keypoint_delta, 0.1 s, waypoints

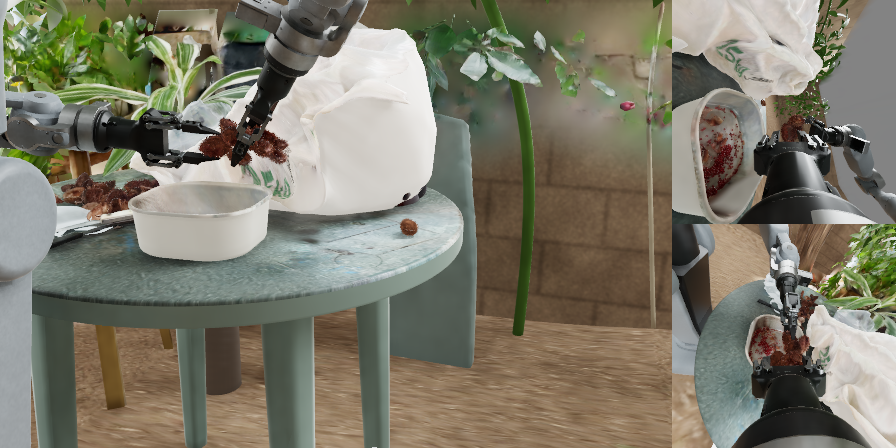R -149 196 1060, -45 79 42, 18 -38 91, 69. L -196 194 1084, 99 10 -12, 8 -98 -19, 41. Camera 359, 0 29 96, 100 0 0

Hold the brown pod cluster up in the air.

R500500500507484538493515463 L500500500496541507503460491
